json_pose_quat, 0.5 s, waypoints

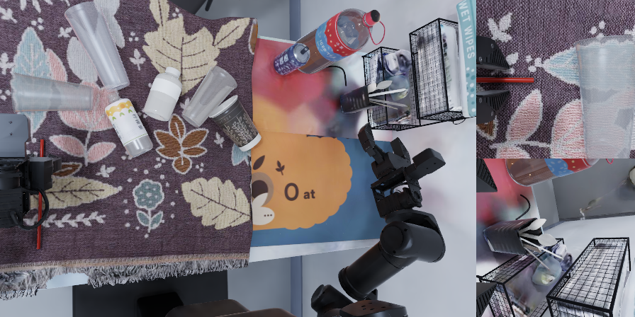R 422 -532 164, 80 -29 -53, -34 -94 0, 108. L 337 322 16, 20 0 -98, -2 -100 -1, 29. Camera 299 195 859, 5 -39 -92, -2 -92 39
{"right": {"position": [0.422, -0.532, 0.164], "rotation": [0.084, 0.861, -0.153, 0.477], "gripper": 0.108}, "left": {"position": [0.337, 0.322, 0.016], "rotation": [0.002, -0.995, 0.009, -0.103], "gripper": 0.029}}

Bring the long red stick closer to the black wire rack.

{"right": {"rotation": [0.083, 0.861, -0.153, 0.477]}, "left": {"position": [0.337, 0.322, 0.013], "rotation": [0.002, -0.995, 0.008, -0.102], "gripper": 0.028}}
